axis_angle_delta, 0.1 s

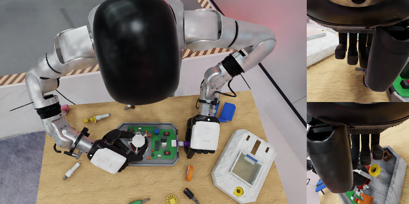R 154 -44 236, -52 68 -51, 80 61 -1, 44, tips 5 83 207, -10 178 199, -14 78 131, -32 80 122, -51 87 115. L 180 139 194, -15 -48 -86, -96 29 0, 19, tips -58 -99 196, -70 -163 185, -50 -79 119, -66 -79 108, -83 -84 96. Camera 295 -6 895, -39 5 -92, 13 99 0

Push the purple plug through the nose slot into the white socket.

right gripper: 2.0; thumb: 0.0 -0.1 0.0; index: 0.0 -0.1 0.0; middle: 0.0 0.0 0.0; ring: 0.0 0.0 0.0
left position: -0.1 -0.5 0.0; rotation: -0.89 0.32 -0.34 0.8; gripper: 0.0; thumb: 0.0 0.0 0.0; index: 0.0 0.1 0.0; ring: 0.0 0.0 0.0; little: 0.0 0.0 0.0
